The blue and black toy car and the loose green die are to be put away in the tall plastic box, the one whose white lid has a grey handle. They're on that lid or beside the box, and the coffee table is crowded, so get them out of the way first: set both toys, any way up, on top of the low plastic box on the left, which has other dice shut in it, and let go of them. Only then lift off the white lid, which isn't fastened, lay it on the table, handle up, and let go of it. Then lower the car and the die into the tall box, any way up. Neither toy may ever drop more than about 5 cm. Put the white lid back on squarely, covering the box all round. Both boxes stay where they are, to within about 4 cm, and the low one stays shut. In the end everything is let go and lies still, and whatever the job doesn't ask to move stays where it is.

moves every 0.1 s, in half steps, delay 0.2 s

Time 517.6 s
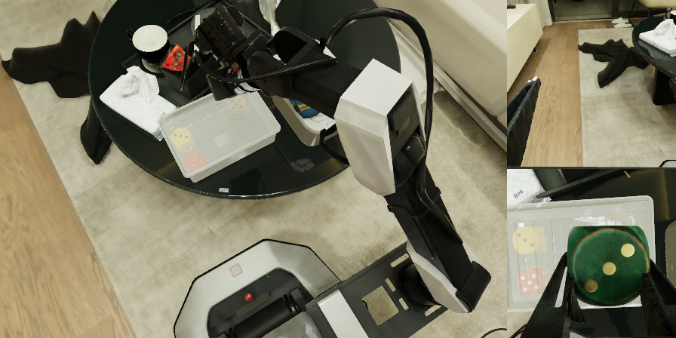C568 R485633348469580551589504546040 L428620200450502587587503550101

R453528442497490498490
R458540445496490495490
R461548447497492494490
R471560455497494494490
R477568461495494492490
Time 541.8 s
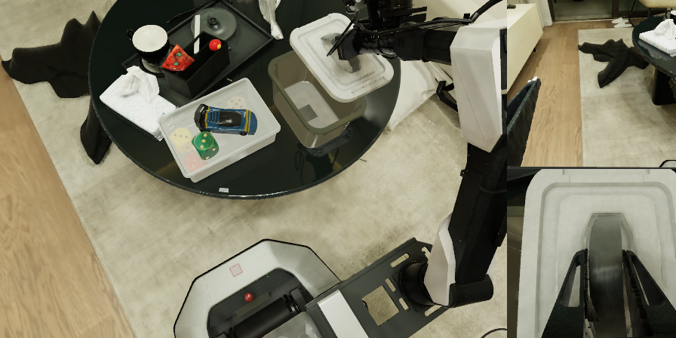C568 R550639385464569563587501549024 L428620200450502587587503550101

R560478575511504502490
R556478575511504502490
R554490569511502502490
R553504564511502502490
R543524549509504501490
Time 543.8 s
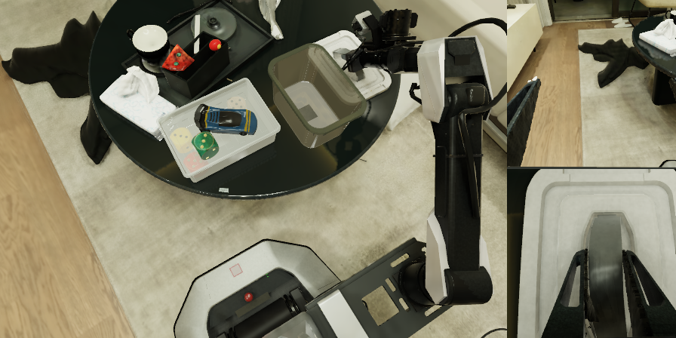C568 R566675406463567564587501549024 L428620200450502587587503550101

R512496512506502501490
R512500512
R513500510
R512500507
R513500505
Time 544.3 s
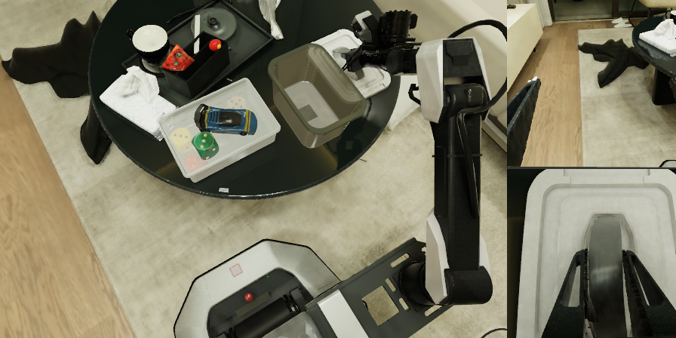C568 R566675407462565566587500549024 L428620200450502587587503550101

R513500505
R511500504
R511500502
R509500501
R506500501
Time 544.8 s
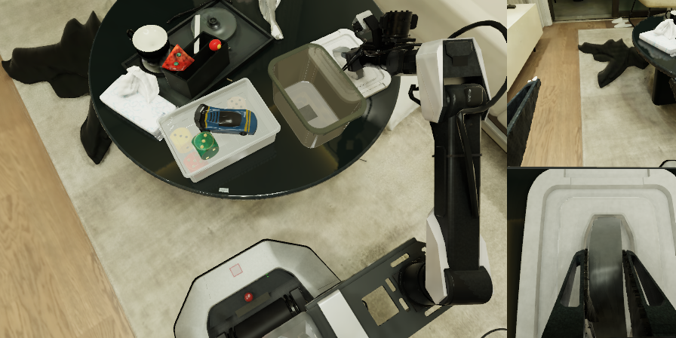C568 R566675408462564567587500549024 L428620200450502587587503550101

hold
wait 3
R501500498501500498522
R501500498501500498522
R498498499500500500519
R490478508
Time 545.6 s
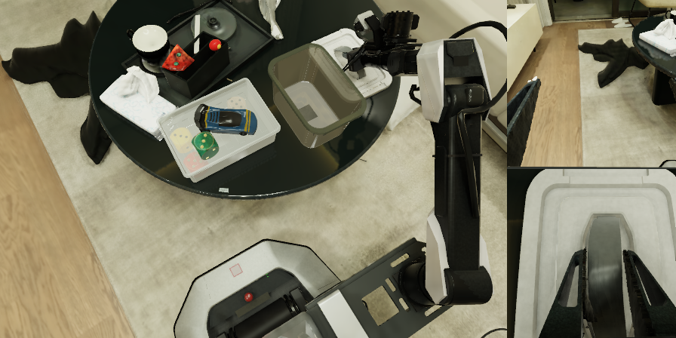C568 R568677407464565567588500548034 L428620200450502587587503550101

R489474510506498501500
R492476509506498501500
R492482505
R495460501
R497434498
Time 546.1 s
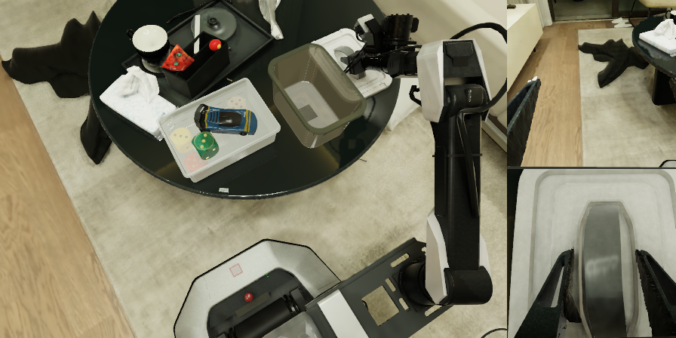C568 R569678407464566566588500547045 L428620200450502587587503550101

R503398495502500501519
R506376494504500500519
R510366492503500499528
R512368488503500499519
R514370488504500500527
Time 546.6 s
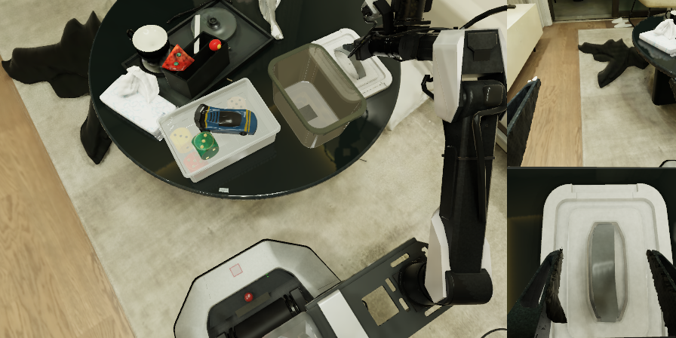C568 R568660405464566565588501548066 L428620200450502587587503550101

R514374488503500499518
R513420494503500499510
R509464501
R505500499
R505512499
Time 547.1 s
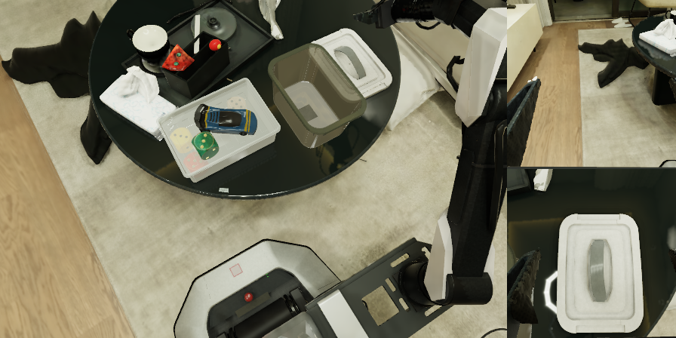C568 R569633403463564567587499548096 L428620200450502587587503550101

R505512499
R504510500
R504508500
R503506499
hold
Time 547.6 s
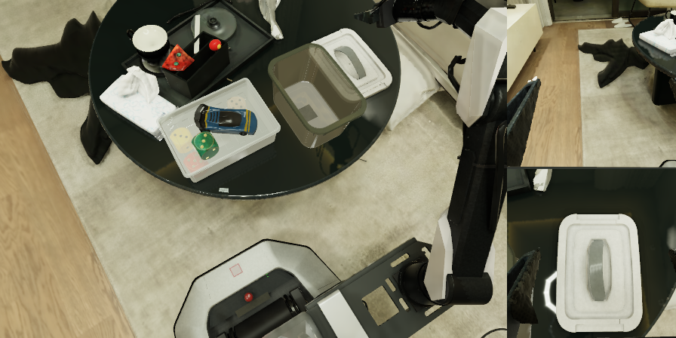C568 R570634403464565567588499548096 L428620200450502587587503550101

hold
R483500497500498500500
R439508485497486498500
R374518465492470493500
R311526438488454488500
R275532409488444486500
R262536381487438483500
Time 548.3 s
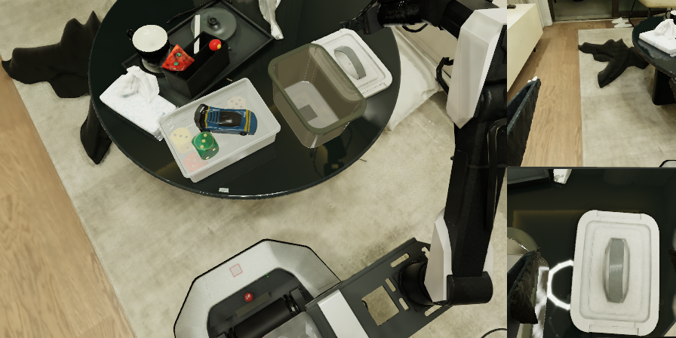C568 R557637398458568560581499559096 L428620200450502587587503550101

R267536356488434481500
R286532339490434482500
R317528334491438483500
R354524347495446485500
R393518374495460488500
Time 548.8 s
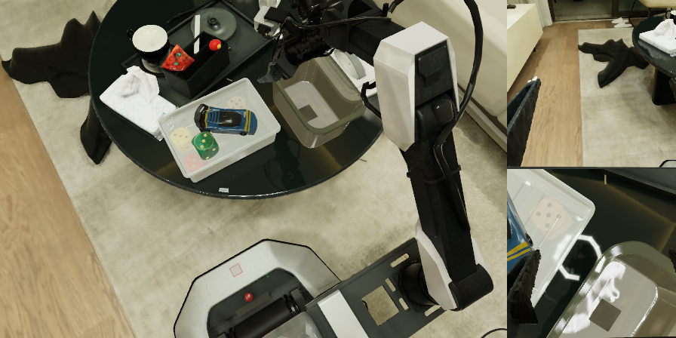C568 R505645367446580526540497591096 L428620200450502587587503550101

R436510419498476492500
R474504466499490497500
R495502492
hold
hold
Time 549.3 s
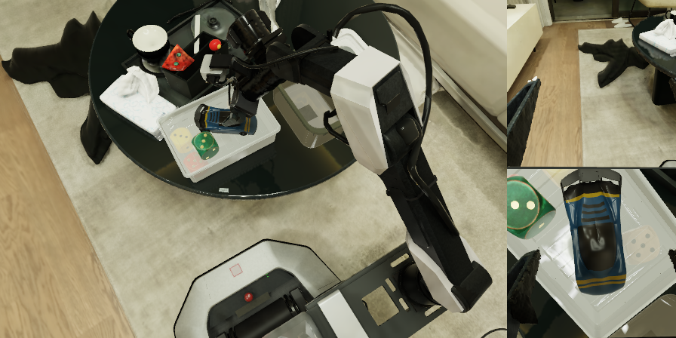C568 R486648346447584511517497599096 L428620200450502587587503550101

hold
hold
R495520501501488498500
R492546502499478497500
R489564503498486496494
R492568502494498494494
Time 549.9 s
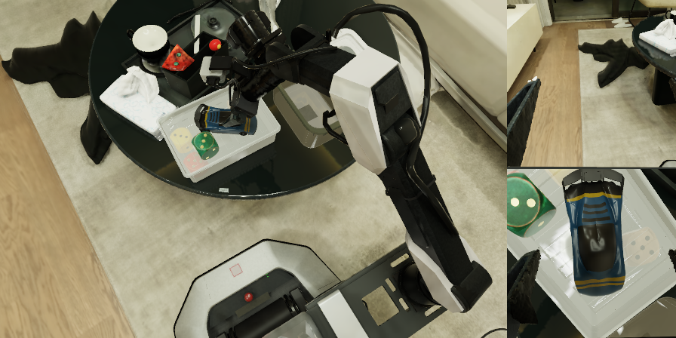C568 R486649346446584509511496599096 L428620200450502587587503550101

R490554497496500495500
R492534498
R490526497
R490524497498500499500
R491526495
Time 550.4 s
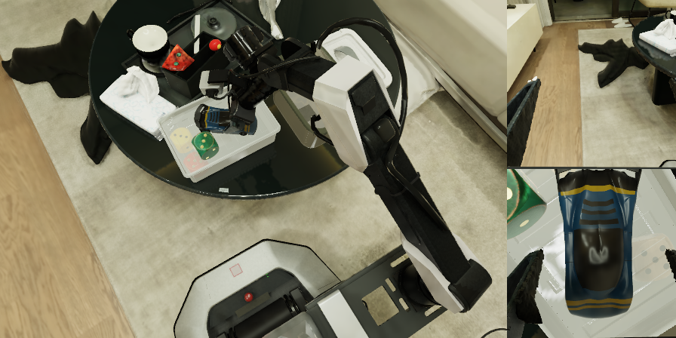C568 R484660347448585506507497600091 L428620200450502587587503550101

R494524494
R493520496497500498500
R493518496
R491522495
R494518494
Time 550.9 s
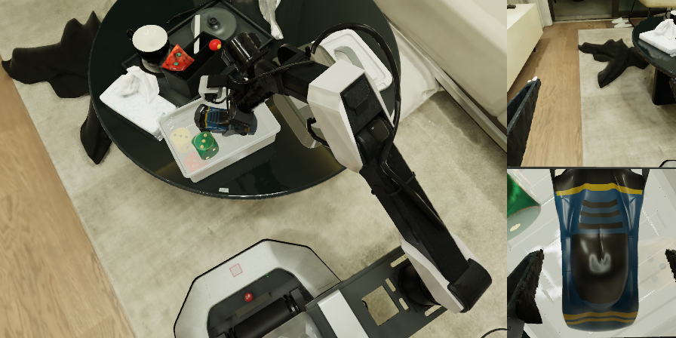C568 R483664347449586505507498600091 L428620200450502587587503550101

R494510494498500499460
R496506495498500499460
R496504495498500499460
R498504496500500500460
R498504496500500500460
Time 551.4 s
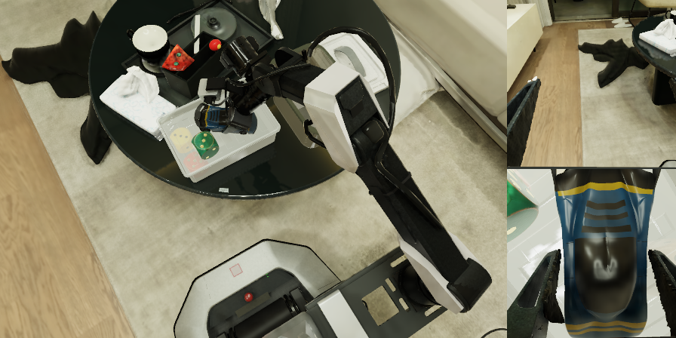C568 R483667347449586504507499600065 L428620200450502587587503550101

R498502496500500500460
R498502496
R498502496
hold
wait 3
R500470500
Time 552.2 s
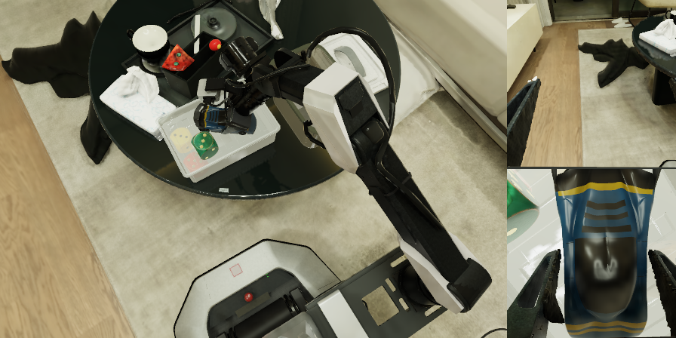C568 R482667347449586505507499600065 L428620200450502587587503550101

R501438503502500501490
R514408520509510508490
R526384539517520515490
R548388544513528513490
R558406548510532511490
R564434545506532506490
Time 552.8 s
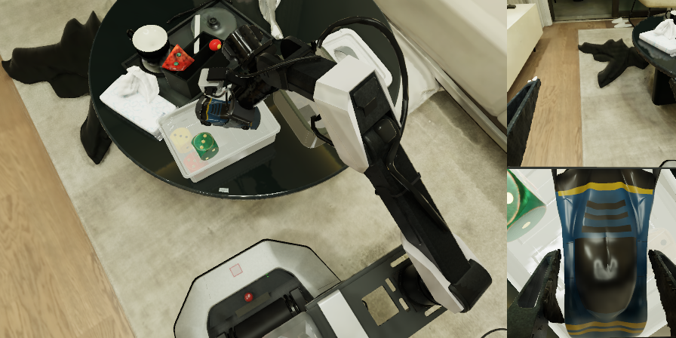C568 R486656347449586509515499599065 L428620200450502587587503550101

R567450540503532502490
R568460538503534502490
R570460539505534503490
R572462535503534502490
R573466534503536502490
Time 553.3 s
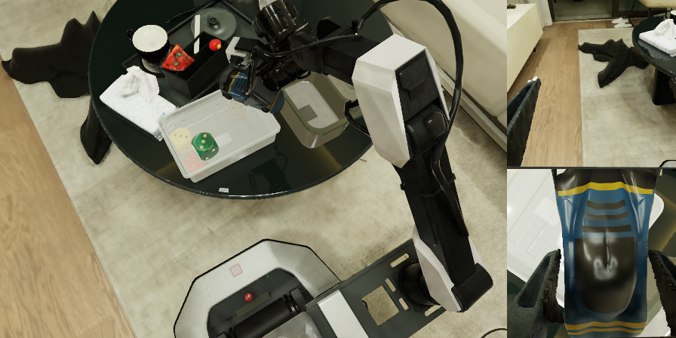C568 R500648355453586523541498591065 L428620200450502587587503550101

R572470531503536502490
R574472527502534504490
R575472526502534504490
R578474525503536502490
R576478521504536500490
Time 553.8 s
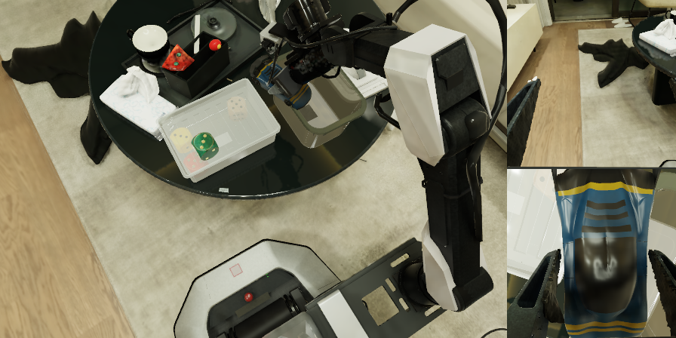C568 R517646360463587532566500575065 L428620200450502587587503550101

R576482517503536502490
R571494514505532503490
R567504512505530503490
R542526508505518503490
R519544507504506500490
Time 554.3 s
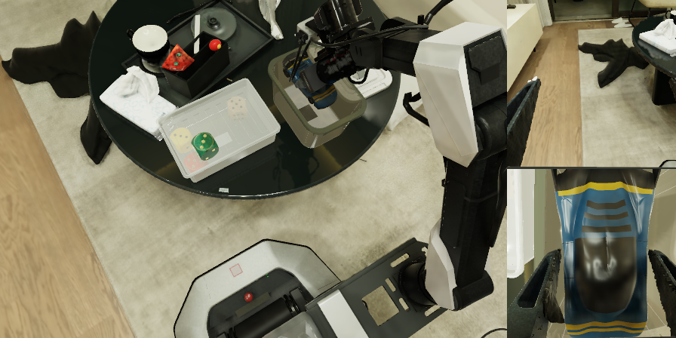C568 R534648363474588540585500553065 L428620200450502587587503550101

R508554507
R505562508
R503566506
R503568506
R502560508
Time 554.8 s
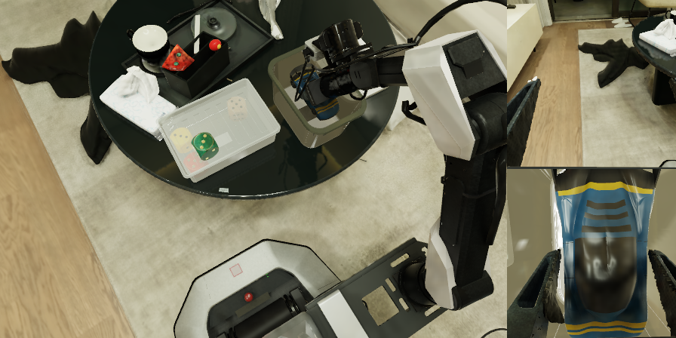C568 R537661363476587542587500549065 L428620200450502587587503550101

R502550508
R502538508
R502516508
R501512510
R502508513505502503490
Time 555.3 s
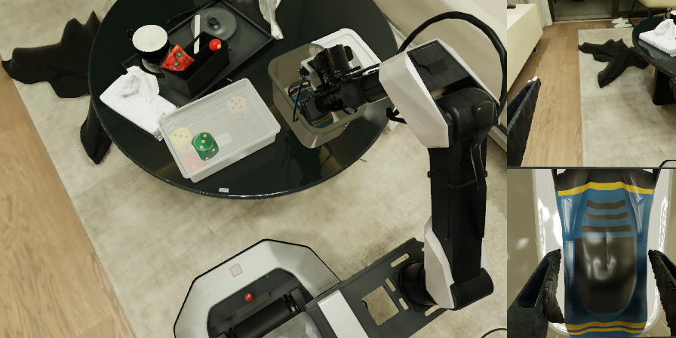C568 R538675362476588542587500549065 L428620200450502587587503550101

R502510513
R502510508
R501508510
R500506512
R502506513
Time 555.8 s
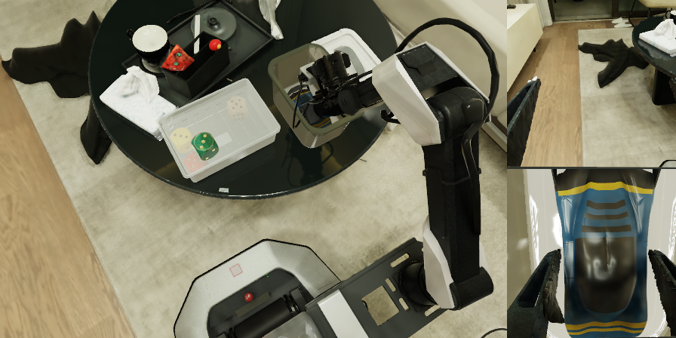C568 R538680362476588542587500549065 L428620200450502587587503550101

R501504510
R502500508
R503498506
R503496506
R503496506
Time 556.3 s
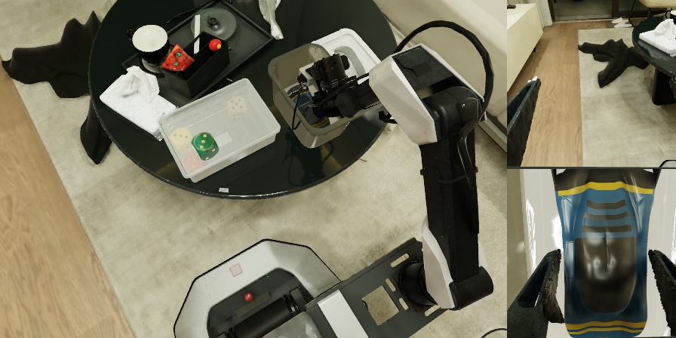C568 R537681363476587544587500549065 L428620200450502587587503550101

R503496506
R503496506
R501496505
R501496505
R502498504
R502498504
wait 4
